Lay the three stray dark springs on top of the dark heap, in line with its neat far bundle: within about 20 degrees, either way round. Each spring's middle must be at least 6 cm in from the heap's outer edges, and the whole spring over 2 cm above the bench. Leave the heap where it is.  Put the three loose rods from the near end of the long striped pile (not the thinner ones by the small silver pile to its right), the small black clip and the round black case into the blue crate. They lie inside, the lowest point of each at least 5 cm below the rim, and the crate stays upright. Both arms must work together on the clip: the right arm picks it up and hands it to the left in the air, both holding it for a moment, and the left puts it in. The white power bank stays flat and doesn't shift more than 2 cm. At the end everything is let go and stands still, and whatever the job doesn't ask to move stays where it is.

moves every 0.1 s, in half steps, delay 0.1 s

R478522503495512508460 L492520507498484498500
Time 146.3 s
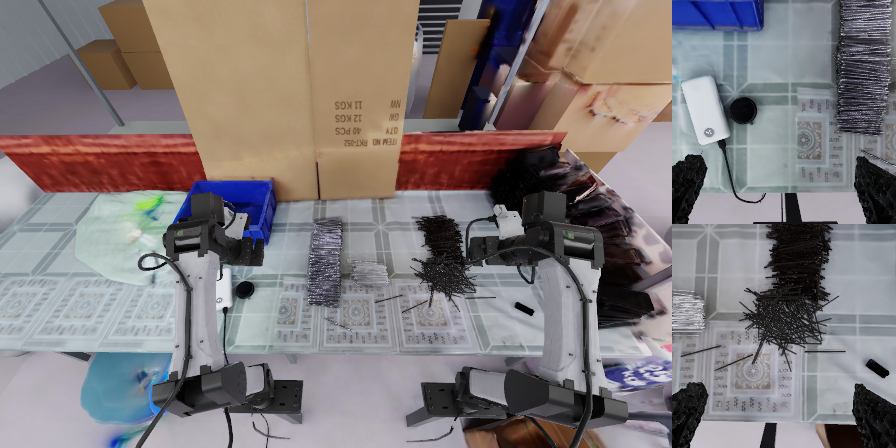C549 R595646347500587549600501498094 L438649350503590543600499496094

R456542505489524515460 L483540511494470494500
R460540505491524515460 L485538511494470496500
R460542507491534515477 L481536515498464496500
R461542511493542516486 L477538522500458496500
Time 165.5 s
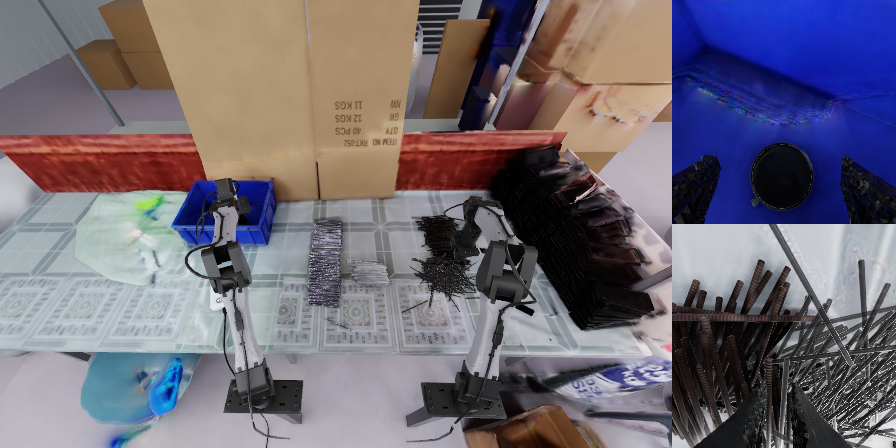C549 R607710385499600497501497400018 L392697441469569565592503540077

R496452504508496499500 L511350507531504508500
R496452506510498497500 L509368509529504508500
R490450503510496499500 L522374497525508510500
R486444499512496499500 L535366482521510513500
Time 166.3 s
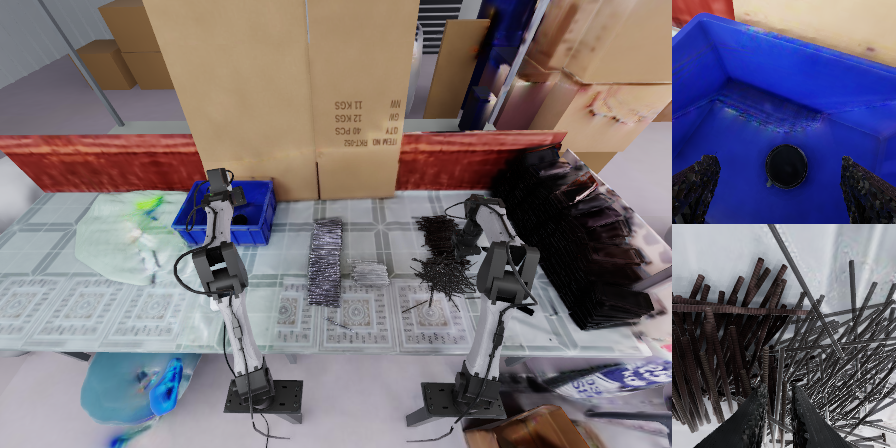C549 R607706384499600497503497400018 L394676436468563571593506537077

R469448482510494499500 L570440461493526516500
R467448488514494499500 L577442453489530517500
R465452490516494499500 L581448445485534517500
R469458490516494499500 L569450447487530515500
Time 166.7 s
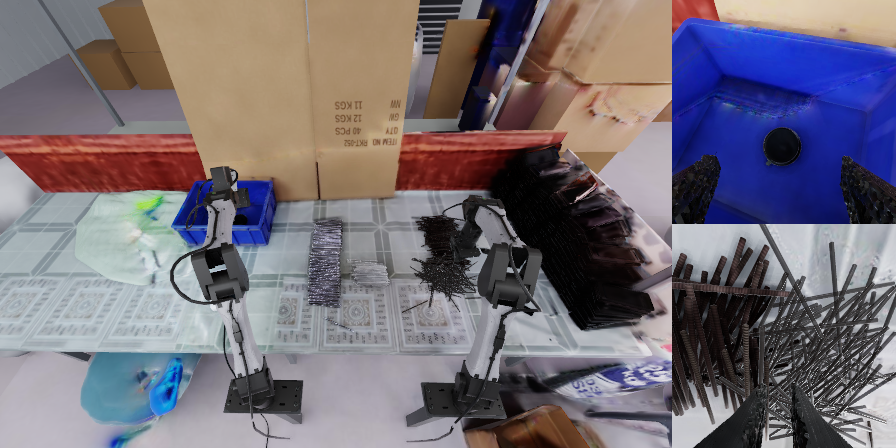C549 R604705379499600495505495400018 L402675430471567568595514526077

R470458496518494499500 L572454443487532515500
R468458502522494501500 L580460439485536515500
R472460506522496501500 L575464445487532513500
R468460504522496501500 L578464443487536513500
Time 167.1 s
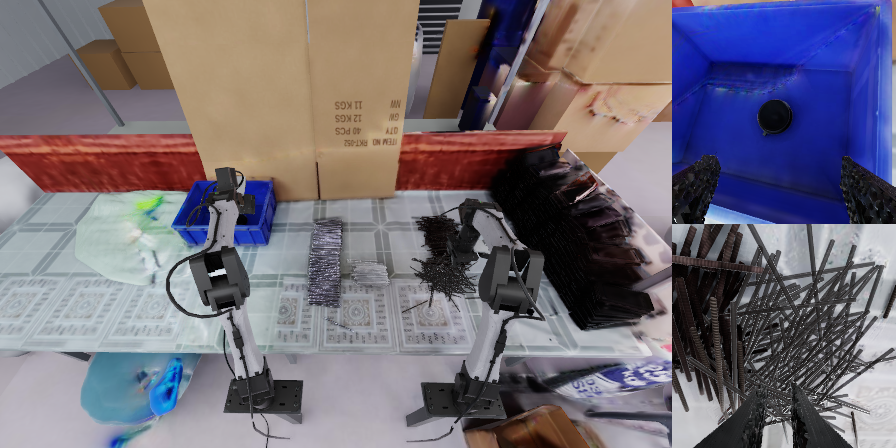C549 R600704374499600494508494400018 L411675421476575562597524509077

R466460504522496501500 L580468439485538511500
R468462504522496501500 L572472443487534509500
R466462504522496501500 L576472441487538509500
R466462504522496501500 L582478437486542507500
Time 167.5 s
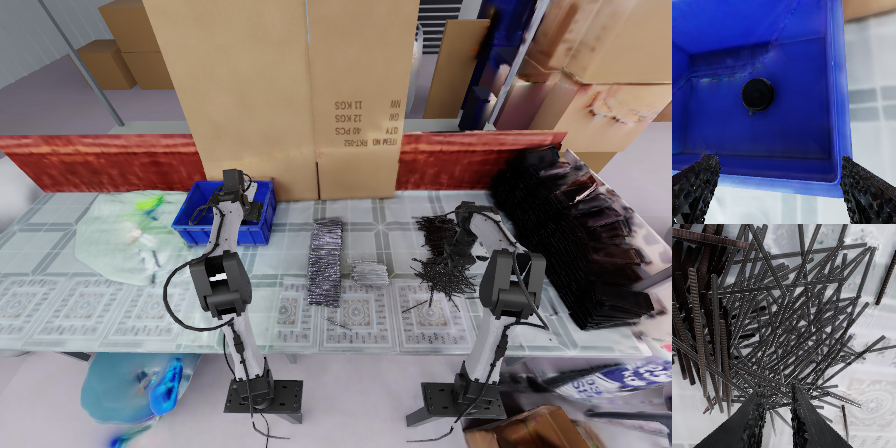C549 R596704371499600495511496401018 L418675414480579557595530493077

R468464504522498503500 L574478441488538505500
R466464504522498503500 L578480439488540505500
R464464502522498503500 L582482437486542505500
R466466504522498503500 L576484439488538503500
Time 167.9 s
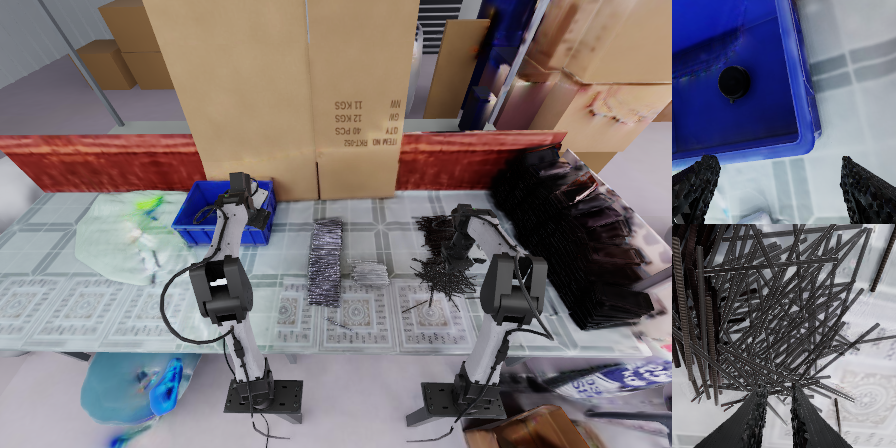C549 R593703368499600496514497401018 L426677405485585551591532474077

R464466502522498503500 L580486437488542503500
R464466502522500503500 L580488431488544501500
R468466504520500505500 L572488437490540501500
R466466504520500505500 L576488435490542499500
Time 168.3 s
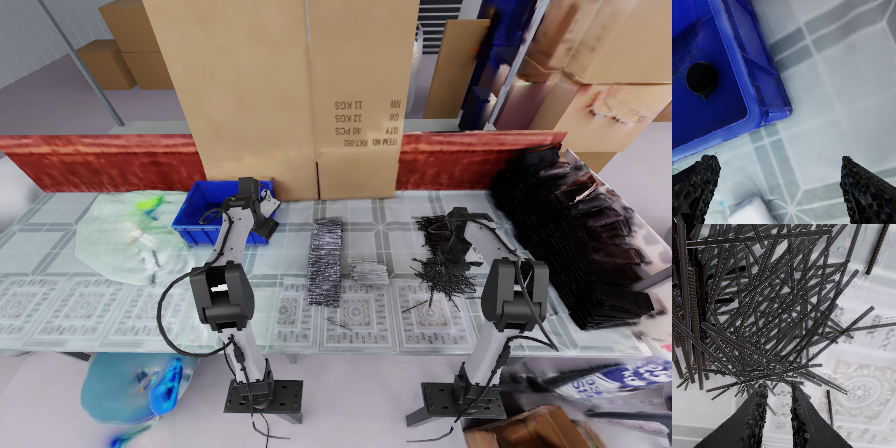C549 R589703365499600498517498401018 L435680397491589545584531456077

R464468502520500505500 L580490433488544499500
R464468500520500505500 L572492437490540497500
R462468500520500505500 L578492433490542497500
R462468500522500505500 L579496427490546495500
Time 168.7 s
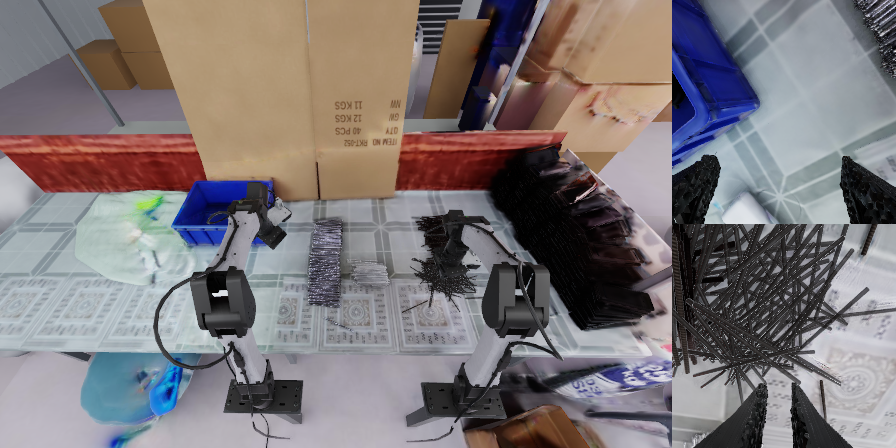C549 R586703362499600498519499402018 L443682390496592539575528440077

R466470502520500505500 L572492433490540495500
R464470500520500505500 L576494431489544493500
R462470500522500505500 L577496427489546493500
R466470500520500505500 L572498429491540493500
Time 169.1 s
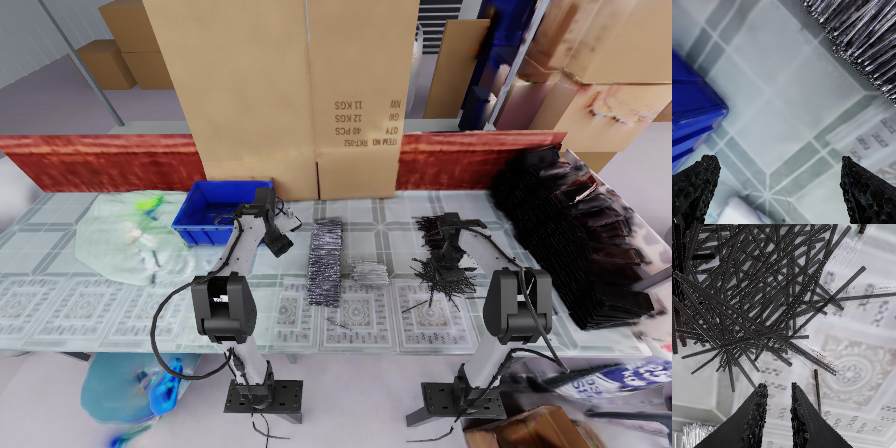C549 R582702359499600500522500402018 L451684383503595532562524426077

R464470500520500505500 L575496425491544491500
R464470500520500507500 L577496423491546491500
R468472500520502505500 L570496429491540491500
R464472498520500507500 L573498425491544489500
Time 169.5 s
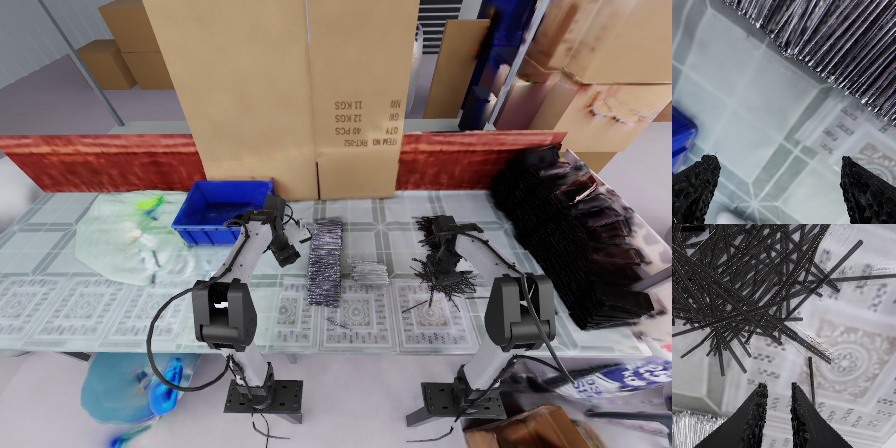C549 R578702356499600501524501403018 L460686374509596526547519414077

R462472498520500507500 L575500421491546487500
R466472500520500507500 L567498427493540486500
R464474498518500507500 L573498423493542484500
R464474498520500507500 L575500421493546482500
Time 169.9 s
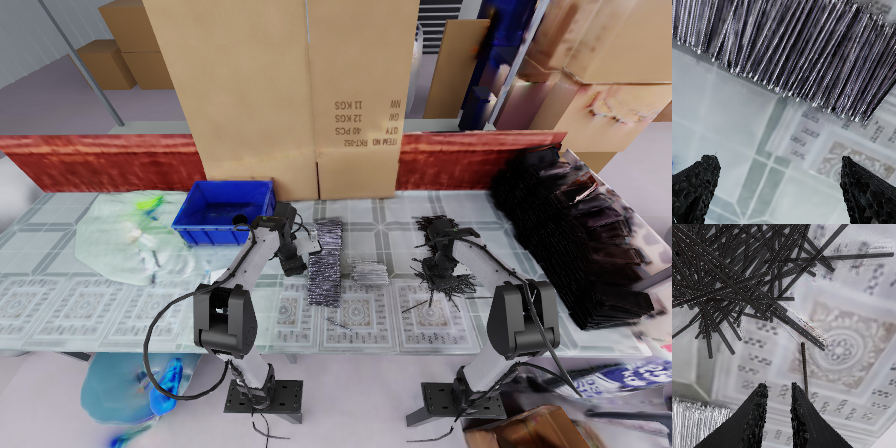C549 R575702354499600502526502403018 L467689368514597520533515407077

R466476500518502507500 L567498427493540484500
R464478498518502507500 L571500423493542482500
R464480498520500507500 L573500419493544480500
R466482498518500507500 L565498424493540482500
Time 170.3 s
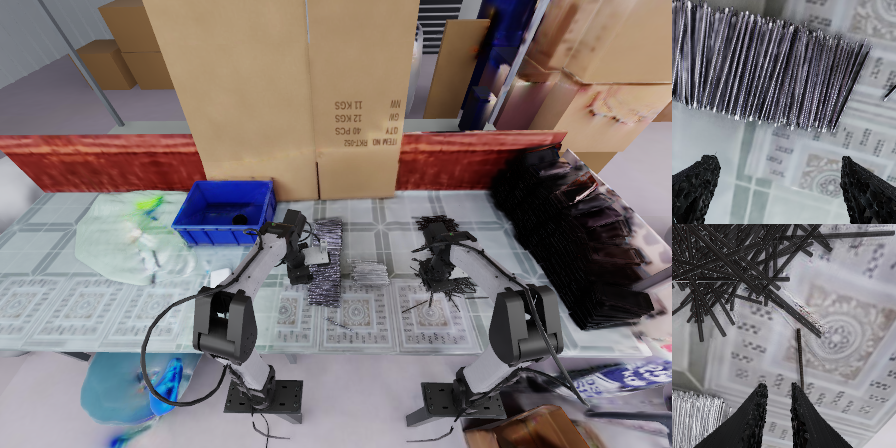C549 R571702350499600503528503404018 L476692359521597512513509401077

R466484498520500507500 L569498425495542480500
R466488502520502507500 L573498423497544478500
R470488502520502507500 L565498426497540478500
R470492506518500505500 L569498427498542476500
